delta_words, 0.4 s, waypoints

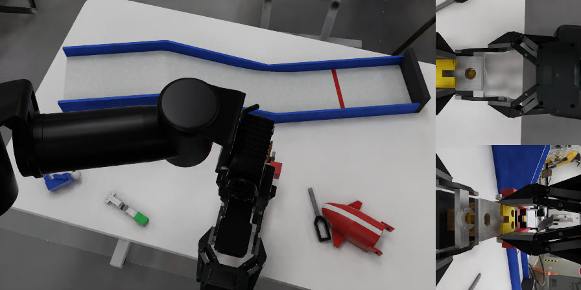R 33 807 209, 23 27 94, 97 0 -24, 80. L 45 734 253, 0 100 2, -97 0 24, 34. Camera 853, 0 90 44, 100 0 0

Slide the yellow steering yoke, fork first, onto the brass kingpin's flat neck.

R right 1 up 2 tipaway 0 close 41 L right 0 close 34
